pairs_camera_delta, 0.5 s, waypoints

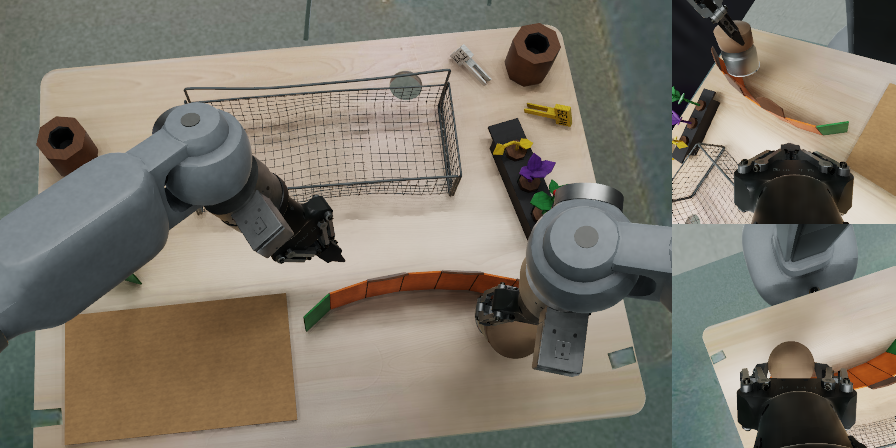R 214 124 962, 0 33 94, -98 -19 6, 67. L 7 44 1035, 50 37 79, -73 66 15, 0. Camera 1077, 0 -33 -94

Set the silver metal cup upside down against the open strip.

R: position x=+10 y=-1 z=+24 rotation rx=-0.3 ry=+0.4 rz=-0.1 grip=-12 | L: position x=-2 y=+6 z=+15 rotation rx=-0.1 ry=-0.1 rz=+0.1
